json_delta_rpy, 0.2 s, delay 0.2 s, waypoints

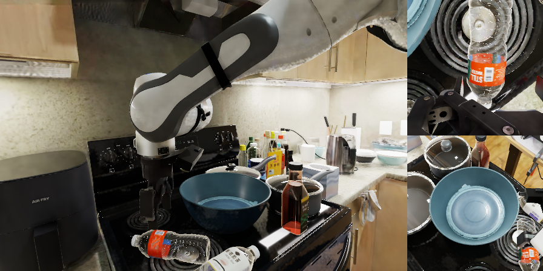R 625 310 122, 2 0 -100, -71 71 -1, 87. Camera 179 481 392, 81 -57 -14, -58 -81 -4

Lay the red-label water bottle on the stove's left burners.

{"arm": {"position": {"x": -20.7, "y": -0.9, "z": 70.8}, "rotation": {"roll": -0.2, "pitch": 1.2, "yaw": 0.2}, "grip": 1.00}}
